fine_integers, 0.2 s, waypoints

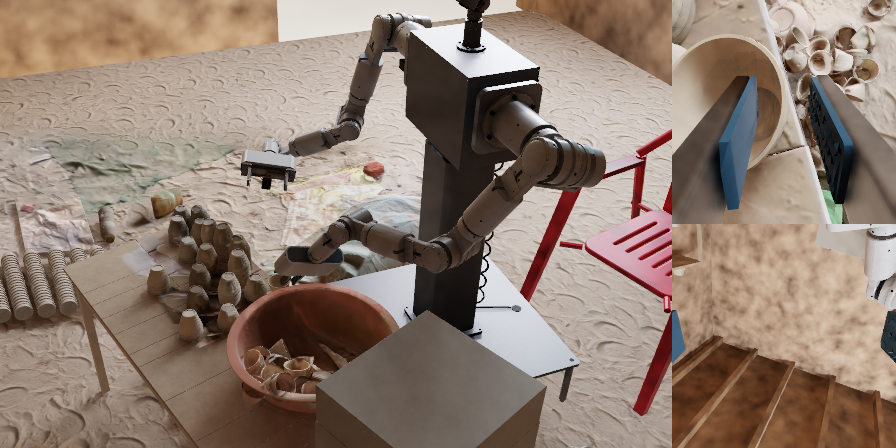R 432 -291 244, 29 95 14, -93 31 -17, 94. L 432 -106 39, 26 -54 -80, -96 -3 -29, 23. Camera 867 1474 1346, -28 -78 -56, -94 34 0
43151,-29056,24422,-9890,11195,8963,9377,43241,-10572,3908,19335,-20401,8955,2313

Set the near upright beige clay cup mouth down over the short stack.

43163,-29062,24396,-9883,11207,8962,9385,43281,-10815,3904,19326,-20396,8960,2181
